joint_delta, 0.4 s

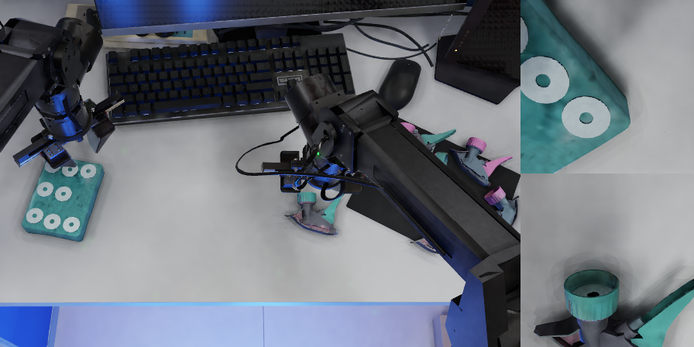R joints 25 103 84 -59 5 25, 352 -161 92, 18 0 -98, -2 -100 0, 44. L joints -16 122 111 -76 0 -56, 404 188 87, -2 0 -100, 63 -77 -1, 34. Camera -8 -12 870, 43 -8 -90, -3 -100 7

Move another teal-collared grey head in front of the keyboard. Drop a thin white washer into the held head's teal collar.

R484502508489511564501 L500500500500500500501
